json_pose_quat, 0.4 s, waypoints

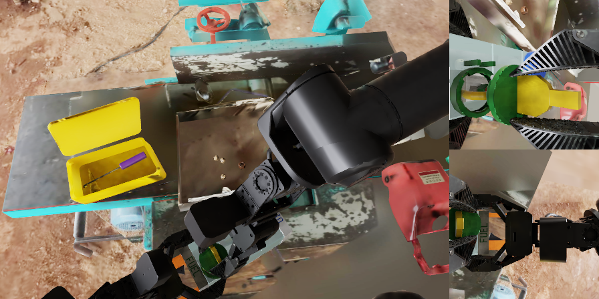R 289 2 139, -2 51 -86, 100 4 0, 33. L 306 -25 32, 3 -87 -50, -100 -3 -1, 86. Camera 173 34 757, 42 -23 -88, -48 -88 0
{"right": {"position": [0.289, 0.002, 0.139], "rotation": [0.189, -0.668, -0.695, -0.184], "gripper": 0.033}, "left": {"position": [0.306, -0.025, 0.032], "rotation": [0.347, 0.620, -0.603, 0.362], "gripper": 0.086}}

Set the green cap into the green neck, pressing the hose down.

{"right": {"position": [0.287, 0.004, 0.127], "rotation": [0.189, -0.669, -0.696, -0.181], "gripper": 0.000}, "left": {"rotation": [0.347, 0.620, -0.603, 0.361], "gripper": 0.045}}
